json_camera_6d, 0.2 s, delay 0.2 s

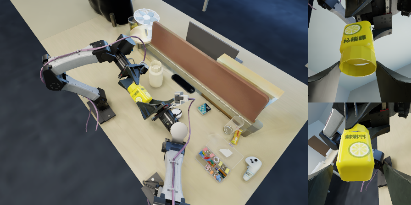R -35 -3 641, -59 -79 18, 44 -13 89, 86. L -86 -68 653, 59 79 -15, 56 -54 -63, 58. Camera 877, -1 -51 -86
{"right": {"position": [-0.035, -0.003, 0.641], "rotation": [0.673, -0.604, -0.427, 0.444, -0.132, 0.886], "gripper": 0.086}, "left": {"position": [-0.086, -0.068, 0.653], "rotation": [0.581, -0.287, 0.762, 0.557, -0.542, -0.629], "gripper": 0.058}}

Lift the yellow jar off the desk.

{"right": {"position": [-0.035, -0.003, 0.641], "rotation": [0.672, -0.604, -0.429, 0.446, -0.133, 0.885], "gripper": 0.046}, "left": {"position": [-0.086, -0.068, 0.653], "rotation": [0.580, -0.286, 0.763, 0.559, -0.541, -0.628], "gripper": 0.017}}
